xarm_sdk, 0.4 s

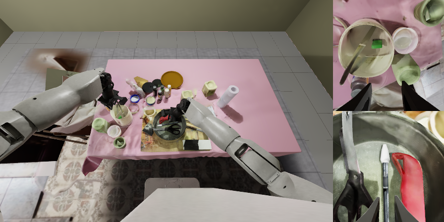R 535 32 71, -7 46 -89, 99 14 -1, 19. L 556 378 235, -17 9 -98, -92 34 19, 37. Base. Head 0 62. Camera 157 62 930, 46 -1 -89, -1 -100 1
right.set_servo_cartesian([535.5, 31.5, 71.0, -179.4, -27.6, 97.8])
right.set_gripper_position(177)
left.set_servo_cartesian([556.1, 378.2, 234.8, 169.1, 1.6, -110.6])
left.set_gripper_position(349)
base.move(0.0, 0.0, 0.0)
head.move(0.0, 62.3)

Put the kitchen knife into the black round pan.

right.set_servo_cartesian([528.6, -36.9, 133.4, -180.3, -26.6, 83.3])
right.set_gripper_position(181)
left.set_servo_cartesian([556.1, 378.1, 234.7, 169.2, 1.6, -110.6])
left.set_gripper_position(352)
base.move(0.0, 0.0, 0.1)
